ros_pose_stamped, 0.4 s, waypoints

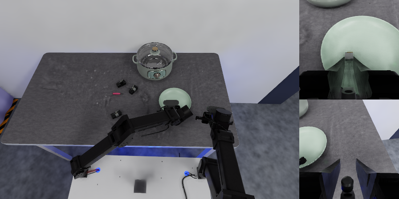R 270 -358 124, 75 -14 -65, -19 -98 0, 31. L 365 -157 31, 76 5 -65, 4 -100 -2, 16. Camera -122 -44 926, 52 1 -86, 1 -100 -1
right_pose: {position: {x: 0.2704, y: -0.3581, z: 0.1243}, orientation: {x: 0.903, y: -0.085, z: 0.419, w: 0.039}}
right_gripper: {position: 0.0306}
left_pose: {position: {x: 0.3650, y: -0.1570, z: 0.0310}, orientation: {x: -0.908, y: -0.016, z: -0.419, w: 0.018}}
left_gripper: {position: 0.0164}

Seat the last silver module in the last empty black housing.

right_pose: {position: {x: 0.2706, y: -0.3579, z: 0.1240}, orientation: {x: 0.904, y: -0.083, z: 0.418, w: 0.039}}
right_gripper: {position: 0.0318}
left_pose: {position: {x: 0.3796, y: -0.1101, z: 0.0705}, orientation: {x: -0.899, y: -0.060, z: -0.432, w: 0.037}}
left_gripper: {position: 0.0013}
